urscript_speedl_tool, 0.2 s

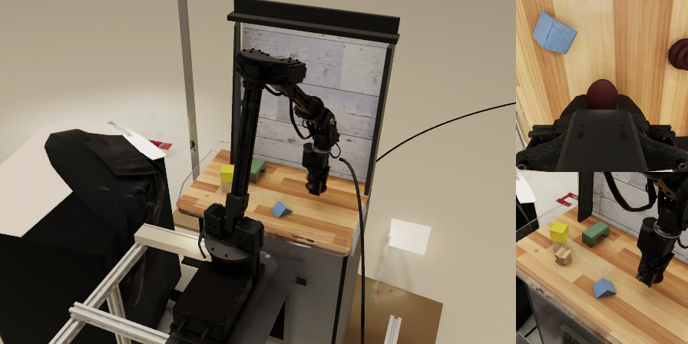R 133 667 886, -1 100 0, 43 1 90, 30. Camera 723, 0 58 81, 100 0 0

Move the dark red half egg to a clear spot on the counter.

speedl(in_tool([-0.068, 0.048, 0.057, -0.03, 0.02, -0.38]), a=5)
rq_move(166)
